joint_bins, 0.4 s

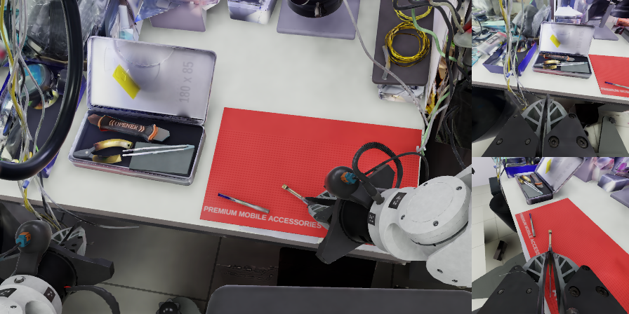R joints 14 -68 -65 -118 98 -18 -25, 353 13 38, 40 57 -72, 83 -56 1, 7. L joints 136 -89 -119 -135 -7 41 -25, 295 327 75, 77 1 -64, 2 -100 0, 0. Camera 26 12 856, 43 12 -89, 7 -99 -10

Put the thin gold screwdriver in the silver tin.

130 128 128 126 129 129 128 0 128 128 128 128 128 128 128 0
